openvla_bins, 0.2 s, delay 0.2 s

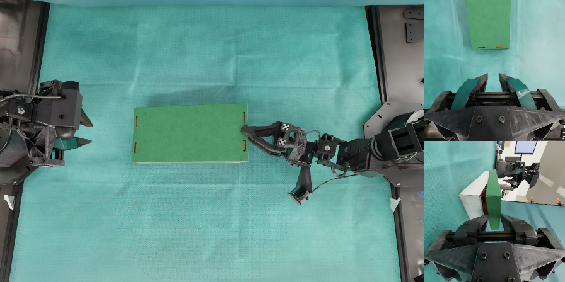R 75 -17 622, -96 -23 17, -13 -18 -98, 30. L -256 -18 587, 40 19 90, -1 98 -20, 28. Camera 684, 2 -20 -98

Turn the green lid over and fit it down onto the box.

128 127 128 128 128 128 0 128 128 128 128 128 128 94
